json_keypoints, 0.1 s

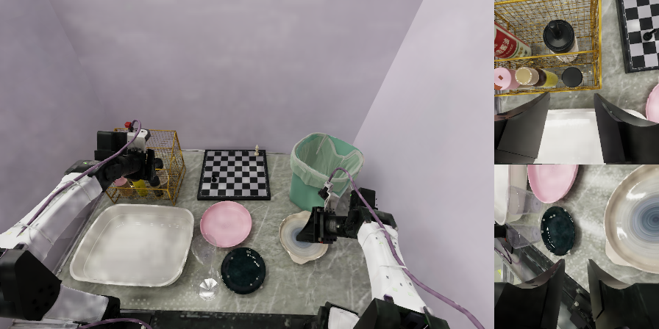R 228 -245 162, 40 66 -64, 30 -75 -59, 29. L 414 292 233, 79 -2 -61, -9 -99 -9, 57. Camera -99 -64 803, 70 0 -71, 3 -100 2
{"right": {"points": [179.8, -324.2, 238.1, 220.3, -226.5, 176.3, 234.9, -263.4, 147.2]}, "left": {"points": [319.6, 294.1, 307.1, 410.9, 254.1, 230.0, 417.6, 330.1, 236.6]}}

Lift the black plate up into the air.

{"right": {"points": [177.7, -308.5, 195.9, 210.0, -201.7, 145.7, 221.5, -232.3, 110.7]}, "left": {"points": [319.6, 294.2, 307.0, 410.8, 253.8, 229.9, 417.7, 330.5, 236.6]}}
